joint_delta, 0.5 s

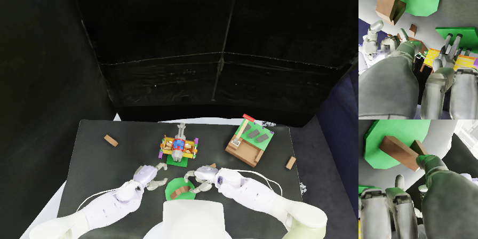R joints 64 -52 -4 98 -87 2 2, 367 -31 71, -32 59 -74, -93 -36 12, 37, tips -43 -80 196, -39 -123 195, -18 -81 94, 4 -77 91, 19 -89 78. L joints 56 -59 0 108 -95 -23 -16, 416 89 103, 16 -63 -76, 98 4 18, 37, tips -45 78 196, -43 124 195, -19 77 97, 5 76 97, 19 85 80. Camera 75 38 1285, 47 -2 -88, -2 -100 1

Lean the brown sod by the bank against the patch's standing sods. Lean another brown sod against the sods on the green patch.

R500500500500500500500503t500499500i500501500 L715475508332283785655503t500501500i500499500
